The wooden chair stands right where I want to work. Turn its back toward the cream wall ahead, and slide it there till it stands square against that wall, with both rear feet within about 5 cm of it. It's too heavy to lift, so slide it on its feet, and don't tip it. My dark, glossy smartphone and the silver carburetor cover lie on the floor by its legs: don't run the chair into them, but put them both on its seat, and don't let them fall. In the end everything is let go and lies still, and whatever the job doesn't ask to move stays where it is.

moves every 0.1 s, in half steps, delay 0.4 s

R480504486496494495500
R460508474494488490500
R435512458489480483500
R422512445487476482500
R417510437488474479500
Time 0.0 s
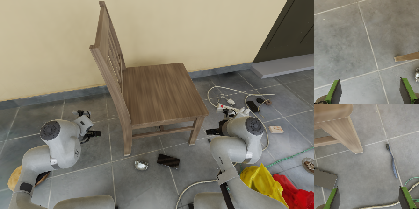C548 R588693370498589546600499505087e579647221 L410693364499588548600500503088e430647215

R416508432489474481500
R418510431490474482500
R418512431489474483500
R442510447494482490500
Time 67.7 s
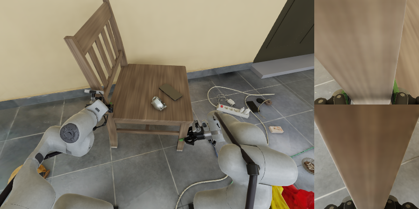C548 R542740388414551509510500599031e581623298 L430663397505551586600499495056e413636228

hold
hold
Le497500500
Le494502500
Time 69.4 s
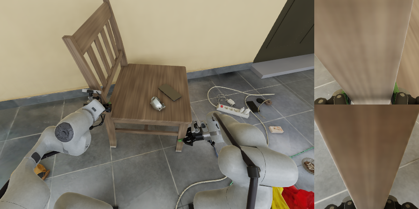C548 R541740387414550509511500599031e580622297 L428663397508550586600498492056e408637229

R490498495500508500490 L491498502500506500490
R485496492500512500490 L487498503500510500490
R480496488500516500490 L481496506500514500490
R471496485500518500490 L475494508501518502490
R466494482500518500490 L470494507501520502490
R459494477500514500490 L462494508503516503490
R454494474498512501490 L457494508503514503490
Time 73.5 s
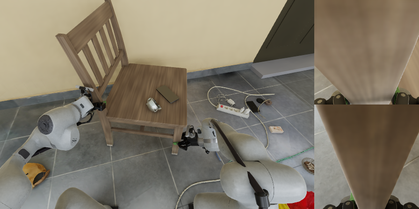C548 R533740382417551522526499597034e578621285 L422663401522552582597496477057e391640234

hold
R497498500500502500490 L496498501502504499490
R493494495500504500490 L490494501502506499490
R488492492500508500490 L484492503502510499490
R482490489500510500490 L477490504502512499490
R478490487500512500490 L475490505502514499490
R476490484500512500490 L473490505503512497490
R473490484500510500490 L470490505503510497490
R472490482500508500490 L467490504504508499490
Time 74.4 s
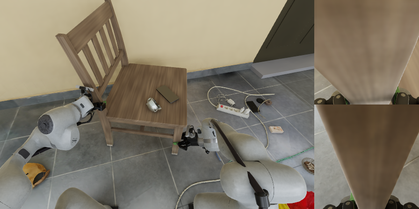C548 R533740382417551523526499597034e578621285 L422663401522553582597496476057e391640235

R470490481500508500490 L466490503504508499490
R469490479500508500490 L464490501504508499490
R466490476498508501490 L463490503504508499490
R500500500500500500490 L500500500500500500490
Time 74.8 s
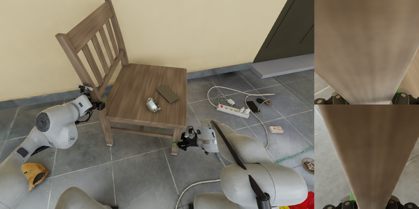C548 R532740381418551525529499596035e578621283 L421663401525554581596496473058e388641236

hold
hold
hold
hold
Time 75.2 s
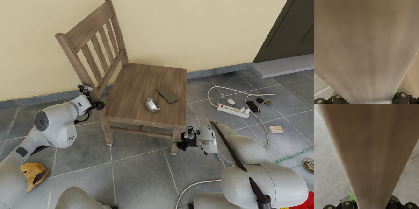C548 R531740381418552526530499596035e578621282 L421663402526554580596496472058e387641236

hold
hold
hold
hold
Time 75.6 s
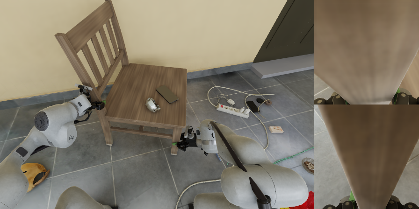C548 R531740381418552526530499596035e578621282 L421663402526554580596496472058e388641236

R497498497 L493498501
R492496494 L487496500
R487494488 L479494503
R480492483 L471492503502502499490
R479492481 L470492505
R475492480500502500490 L467492504
R472492476 L463492505502504499490
R468492475 L460492505
R465492472500504500490 L457492505502506499490
R461492470 L456492506502506499490
R460492468 L453492506502506499490
R459492467500506500490 L453492506502506499490
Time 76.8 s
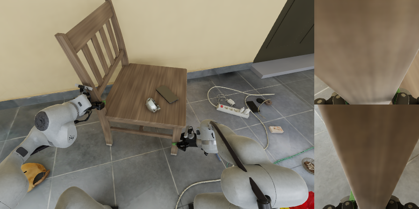C548 R531740381418552526530499595035e578621282 L421663402525554580596496472058e388641236

R459492467 L453492506502506499490
R459492467 L451492505503506497490
R459492467 L453492503503506497490
R459492467500504500490 L453492503503506497490
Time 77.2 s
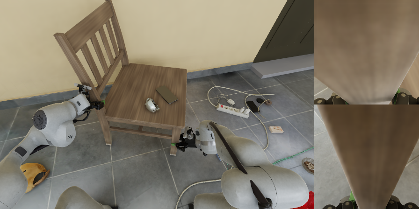C548 R530740380419552527531499595035e577621281 L419663402526555579596496471058e387641237

R459492467 L453492503503506497490
R500500500500500500490 L500500500500500500490
hold
hold
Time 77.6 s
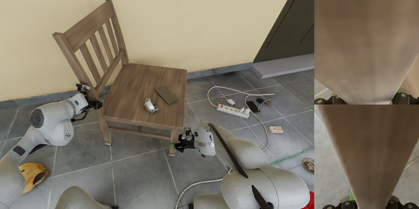C548 R528740379419552528533499595035e577621279 L418663403528555579595496469058e386641237

hold
R482496489500502503490 L480496501503502500490
R464494476500504503490 L461494504503506500490
R443494464500508503490 L444494505503510500490
R424494451500512503490 L428494508503514500490
R429494453500510503490 L433494507506512500490
R500500500500500500490 L500500500500500500490
R500500500 L500500500500500500490
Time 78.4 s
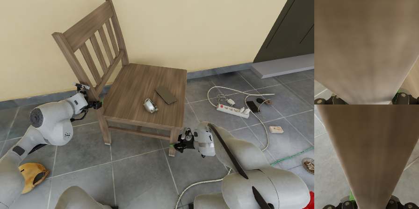C548 R527740379419551529534499594036e577621278 L417663403528555578595496469058e384642238

R504500502 L503500497
R511500507
R511500507
R511500507
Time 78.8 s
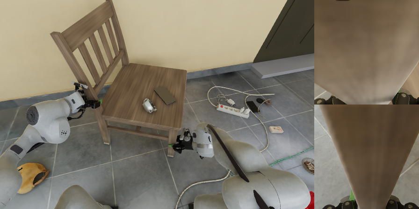C548 R525740378419551530534499594035e577621278 L416663404531556577594496466058e382643239

R511500507
R511500507
R511500507
R505492503498502501490 L494492500
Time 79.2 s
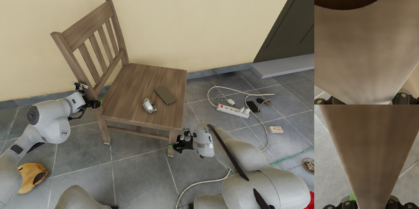C548 R526740378419551529533499595035e577621278 L416663404531556577594496466058e382643239

R500484500 L490484501503500500490
R495476497 L483476501506500500490
R488468492 L476468502506500500490
R484468490 L471468503508500501490
R482468489 L469468503508500501490
R477468485500504503490 L467468504511500501490
R473468484 L463468505513500502490
R468468480 L460468505514502501490
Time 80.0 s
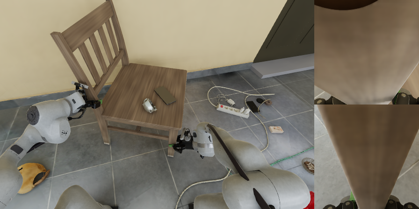C548 R526740378419551528533499595035e577621278 L416663404531556577594496466058e382643239

R463468479500506503490 L456468506515502503490
R458468475500506503490 L451468507517502501490
R454468471501506504490 L448468507518502503490
R451468471500506506490 L446468507518504503490
R451468471500506506490 L446468507517504501490
R451468471500506506490 L446468507517504501490
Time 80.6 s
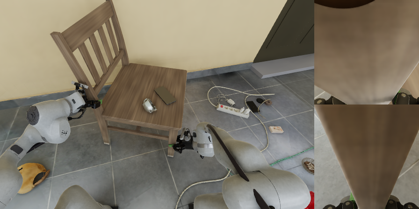C548 R525740377419552529533500594035e577621277 L416663404531556577594496466058e382643239

R450468472500506506490 L444468508515506503490
R448468470500506506490 L444468508515506503490
R448468470500506506490 L444470508513506502490
R448468470501506507490 L444470508513506502490
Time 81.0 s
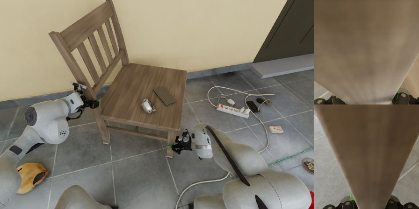C548 R523740376420552530535499594035e577621275 L414663404531554578594496465058e381644239

R450468472501506507490 L444470508513506502490
R450468472501506507490 L444470508511506504490
R448468473501506507490 L444470508511506504490
R448468473501506507490 L444470508511506504490
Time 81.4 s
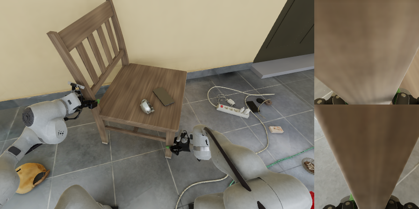C548 R520740374421553531537500593035e577621273 L412663404533553578593496463058e379645239

R448468473501506507490 L444470508511506504490
R448468473501504507490 L445470510511506504490
R448468473501504507490 L445470510511506504490
R448468473501504507490 L445470510510506502490
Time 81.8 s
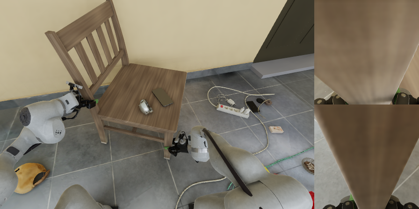C548 R518740373422553533538500592035e577621271 L409663405534553578592497462058e378646240

R500500500500500500490 L500500500500500500490
hold
hold
hold
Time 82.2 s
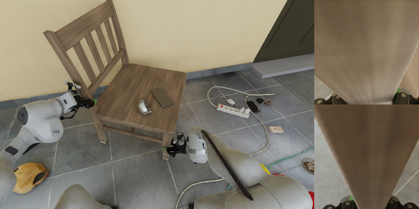C548 R516740372422553534539500592035e576621270 L408663405535553577592497461058e377647240

R496492498 L494492500
R490484495500500503490 L488484502503498500490
R485476492501500504490 L480476504504498502490
R478468487501500507490 L473468505507498502490
R474468485501500507490 L468468506507498502490
R471468485501500507490 L467468507508498504490
R466468482501502507490 L464468507510500502490
R463468479501502507490 L460468508510500502490
R458468478501502507490 L457468508510500502490
R452468475501504507490 L452468509510502502490
R447468472501504507490 L448468510510502502490
R442468468501504507490 L445468513510504502490
R439468468501504507490 L442468512510506502490
R500500500500500500490 L500500500500500500490
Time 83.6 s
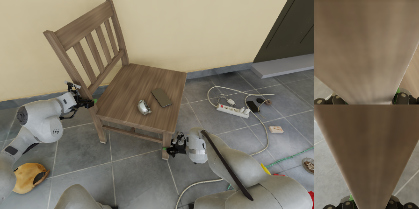C548 R515740372422553534540500592035e576621270 L408663405535553577592497461058e376647240

R500500500
R512500505
R512500505
R511500507
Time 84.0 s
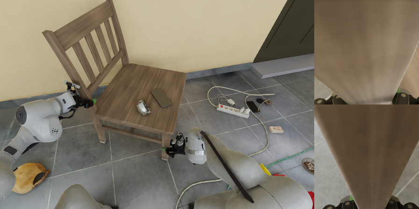C548 R514740371423553535541499591035e576622269 L407663406535553577592497460058e376647240

R511500507
R510500505
R510500505
R504492507 L494492505
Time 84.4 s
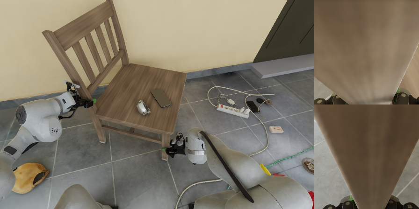C548 R514740371422553534539500592034e576622270 L407663405535553577592497460058e376647241

R498484507500502503490 L489484509503500500490
R491476508501502504490 L482476516506500500490
R482468507502502506490 L473468520507498502490
R478468508501504507490 L471468522508500501490
R475468508501504507490 L468468524510500502490
R471468506501504507490 L464468525510500502490
R465468506501504507490 L461468528513500502490
R460468505501506507490 L456468529513500502490
R456468504501506507490 L452468533511502501490
R450468503501506507490 L448468534513502502490
R447468503501506507490 L446468535511504504490
R446468501501506507490 L445468534511504504490
R443468501501506507490 L442468534510504502490
R443468501502506506490 L441468532508504504490
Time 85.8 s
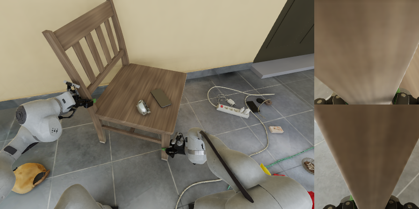C548 R514740371422553534540500592034e576622270 L406663406536553577592497460058e375647241

R440468501502504506490 L441468532508504504490
R440468501504504507490 L438468532508504504490
R440468501504504507490 L438468532508504504490
R438468501504504507490 L437468530508504504490
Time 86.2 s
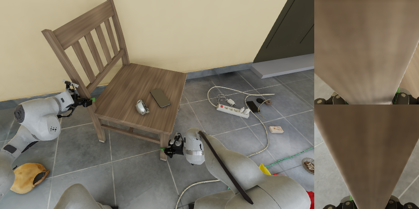C548 R511740371423553535542500591034e576622269 L405663408537552577591496459058e374647243

R436468502504504507490 L435468532508504504490
R436468502504504507490 L434468530510504502490
R433468502504502507490 L432468531510504502490
R433468502504502507490e504498507 L432468531510504502490
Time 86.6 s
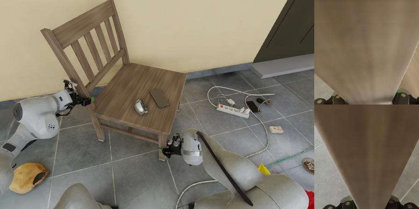C548 R509740370424553537543500590034e575622269 L403663410538553576590496457058e372648245

R433468502504502507490e504498507 L431468530510504502490
R430468501504502507490 L429468531510504502490
R432468503504502507490 L429470531510506502490
R432470503504502507490 L429470531510506502490
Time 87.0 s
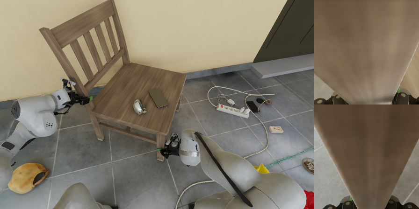C548 R506740370424553538545500590034e575622270 L400663411539553575590497456058e370649247

R430470504504504507490 L428470530510506502490
R430470504502504506490 L428470530510506502490
R430470504502504506490 L428470530510506502490
R429470503504504505490 L427470528510506502490
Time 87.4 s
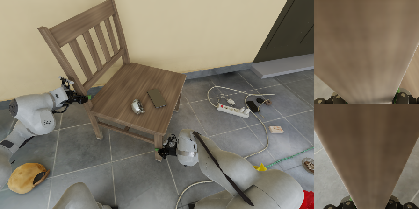C548 R502740369424553539545500589034e575621271 L398663413541553575589497454058e369649249

R429470503504504505490 L427470528510506502490
R429470503505504506490 L427470528510506502490
R430470504505502506490 L427470528511506501490
R429470506504502505490 L427470528511506501490
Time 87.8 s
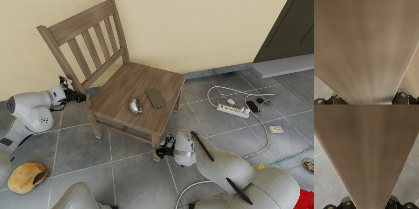C548 R498740369425553540547500588033e574621273 L395663416542553574588497452057e367650252

R429470506504504505490 L427470528511506501490
R427472504504504505490 L424470528511506501490
R426472505504504505490 L424470528511506501490
R426472505504504505490 L424470528511508501490
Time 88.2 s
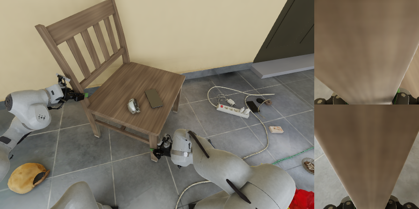C548 R494740369425552541548501588033e572621274 L392663418543553573587497450057e365651255

R424472504504504505490 L424470528511508501490
R424472504504504505490 L422470529511508501490
R426472505505502503490 L424470528511508501490
R500500500500500500490 L500500500500500500490
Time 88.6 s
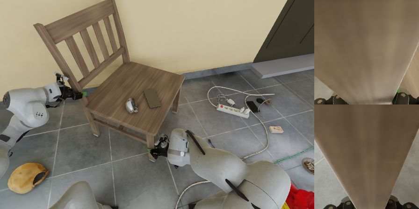C548 R490740369426552542550501587033e571621276 L389663420545553572586497449057e364652258

R500500500 L500500500
hold
hold
hold
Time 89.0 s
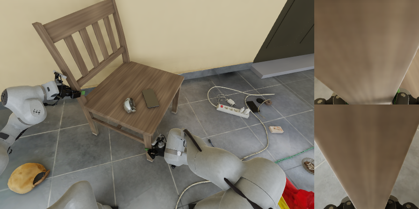C548 R486740369426552543551501586032e570621277 L387663422546554571585497447057e362652260

R497492500 L496494501
R492486499501500502490 L491486505
R484478500 L484480509
R476472499 L476472515503500500490
R473472499 L473472515
R470472499503500503490 L472472516
R466472497 L469472519506500500490
R461472497504498505490 L466472521
R456472495504498505490 L461472522507500499490
R451472495505498506490 L458472525507500499490
R445472494505498506490 L454472526508500501490
R440472491506498508490 L451472529508500501490
R434472490506496508490e482502494 L447472530510500499490
R431472490506496508490e480502496 L445472531510500499490
R430472489506496508490 L445472531511500501490
R429472487505496509490 L444472529511500501490
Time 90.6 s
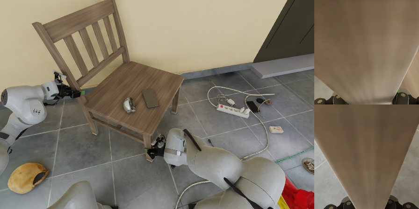C548 R486740369426552543550501586032e569621278 L386663423546553571585496448057e362652261

R427472486505494509490 L444472529511500501490
R426472487506494508490 L442472528514500501490
R500500500500500500490 L500500500500500500490
hold
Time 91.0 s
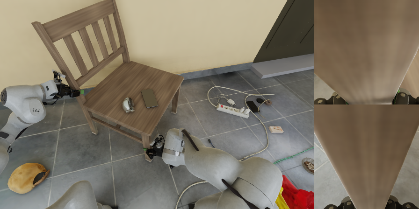C548 R484740369426551543551501586032e568621278 L385662424546553571585496448057e362653262

hold
hold
R496494498 L493494504
R490488498 L485486507
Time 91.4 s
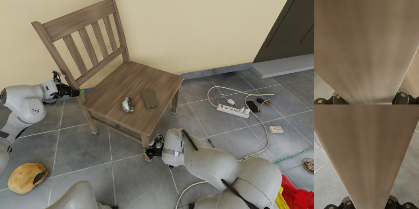C548 R483740369426551543551501586031e567621278 L385662424546553571585496448057e362653262

R483482496 L475480511
R478476493 L468472514501500502490
R474476494 L463472515
R469476492 L462472517
R467476492 L459472519
R463476490 L456472519503502503490
R457476489e489502483 L453472522
R453476488503502500490e484502485 L450472524505502503490
R450476487 L447472524505502503490
R447476487 L447472524507502505490
R446476486 L445472525508502504490
R443476485 L444472524510504505490
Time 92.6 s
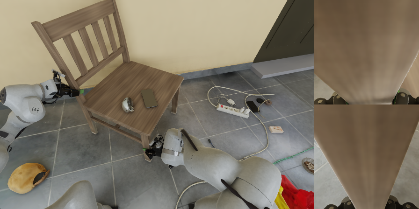C548 R483740369426552543551501586032e567621278 L384662425546554570585496447057e362652263

R440476485 L443472525510504505490
R437476485 L441472526510504505490
R437476485e481504493 L440472528510504505490
R435476485e479504491 L440472528510504505490
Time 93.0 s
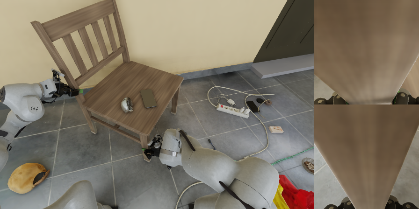C548 R481740369427553544552501585032e566622277 L383662425547554570585496447057e361653264

R500500500500500500490 L500500500500500500490
R500500500 L500500500
hold
hold
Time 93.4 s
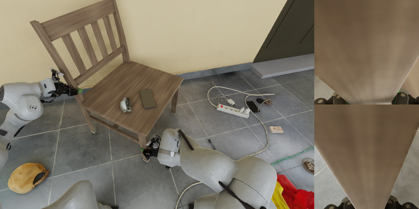C548 R479739368427553544552501585031e565622278 L382662426547555569584495446056e361653265

hold
R497492500 L491492505
R493484501 L482484510
R487476503 L472476516
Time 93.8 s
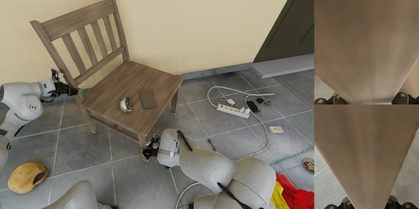C548 R479740368427553544552501585031e564622277 L382662426547554569584495447056e361653265

R480468504 L461468522
R477468504503502500490 L460468524
R473468502 L457468526503502500490
R469468503 L455468528
R464468501 L451468529506502500490
R460468500e486504480 L449468530507502502490
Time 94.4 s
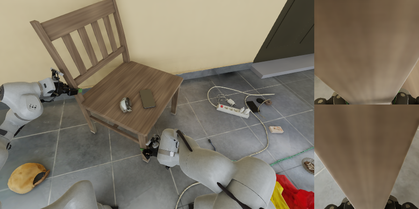C548 R479740368427553543552501586031e564622277 L382662426547555569584495446056e361652265

R457468499e484504482 L448468531508502501490
R455468499504504502490 L445468531508502501490
R452468496504504502490 L444468529508502501490
R451468495505504503490 L441468529510502502490
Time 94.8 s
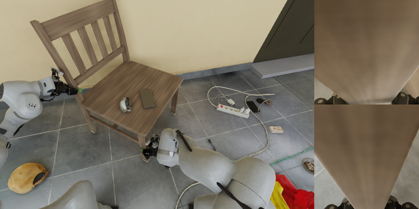C548 R478739368428554543552501586031e564622277 L381662427547556568584494446056e361652267

R448468494505502503490 L441468529510502502490
R446468496505502503490 L439468531510502502490
R444468495505502503490e481504487 L438468532510502502490
R442468494505502503490e480506486 L435468532511502501490
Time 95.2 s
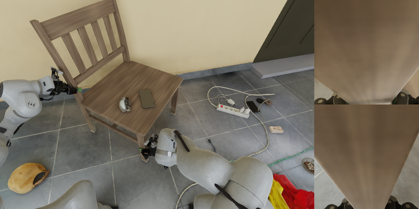C548 R477739368428554544553501585031e562622277 L380662428548556567583494445056e361652268

R440468494505500503490 L435468532511502501490
R441468492505500503490 L435468529513502502490
R500500500500500500490 L500500500500500500490
hold
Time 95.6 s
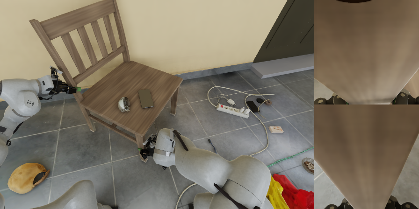C548 R475739368429554544553501585030e561622278 L379662429549556567583494445056e361652270

R511500501
R511500501
R511500501
R511500501
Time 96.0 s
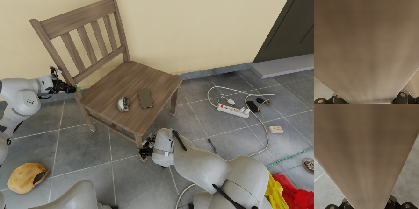C548 R474739369429554544553501585030e560623278 L378662430549556567583494444056e361653270

R510500499
R508500501
R504492502 L493492504
R498484501501502502490 L487484509503500500490
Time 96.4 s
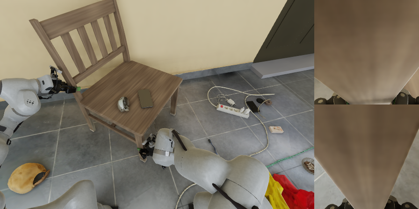C548 R474739369428554543552501585030e560623278 L379662430549556567583494445056e361652270

R491476502503504503490 L478476514
R486468502504504505490 L472468519506500500490
R481468503505506506490 L467468520508500501490
R477468501507506505490 L466468521508500501490
R473468499508506506490e482506460 L464468523511500501490
R470468499508508506490e478508456 L461468525511500501490
R465468499508508506490 L457468526514500501490
R459468495506508508490 L455468528514502501490
R454468495506506508490 L451468529517502501490
R449468493506504508490e472512461 L448468531517502501490
R444468493505504506490e465514456 L445468531518502500490
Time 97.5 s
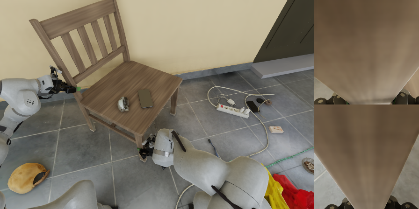C548 R474739369429554545554500584031e559623277 L379662430549556567583494445056e361652270

R443468491505504506490 L445468531520504502490
R440468488505504506490 L444468529520504502490
R500500500500500500490 L500500500500500500490
hold
